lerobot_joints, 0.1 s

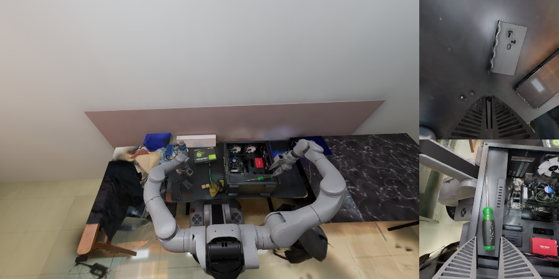R joints 52 -69 -159 -77 39 16 74, 456 -410 292, -3 35 -94, 100 8 0, 38. L joints -2 34 127 -69 1 3 -53, 590 298 47, 13 18 -98, -80 60 0, 6. Camera -103 38 1414, 62 0 -78, -3 -100 -2
{"right_j1.pos": 52.0, "right_j2.pos": -68.9, "right_j3.pos": -159.4, "right_j4.pos": -76.6, "right_j5.pos": 38.6, "right_j6.pos": 16.0, "right_j7.pos": 74.5, "right_grip.pos": 32, "left_j1.pos": -2.4, "left_j2.pos": 34.3, "left_j3.pos": 126.8, "left_j4.pos": -69.4, "left_j5.pos": 0.9, "left_j6.pos": 3.4, "left_j7.pos": -52.8, "left_grip.pos": 5}

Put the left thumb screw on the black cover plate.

{"right_j1.pos": 52.0, "right_j2.pos": -68.9, "right_j3.pos": -159.4, "right_j4.pos": -76.6, "right_j5.pos": 38.6, "right_j6.pos": 16.0, "right_j7.pos": 74.5, "right_grip.pos": 33, "left_j1.pos": -5.0, "left_j2.pos": 38.1, "left_j3.pos": 128.4, "left_j4.pos": -82.8, "left_j5.pos": 1.5, "left_j6.pos": 12.8, "left_j7.pos": -52.9, "left_grip.pos": 0}
